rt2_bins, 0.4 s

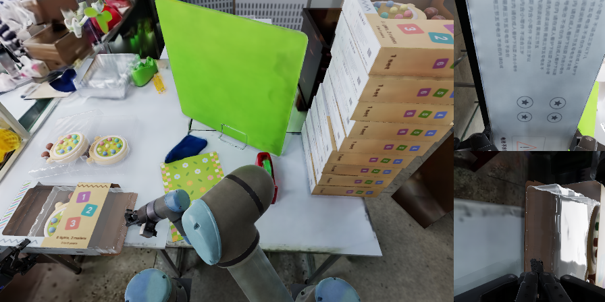R 266 443 33, -1 77 -64, 0 64 77, 0. L 164 770 41, 88 -48 0, 0 0 100, 77. Camera -131 14 997, 62 5 -78, 5 -100 -2

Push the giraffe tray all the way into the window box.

0 128 145 128 128 128 128 255 128 128 128 128 128 128 148
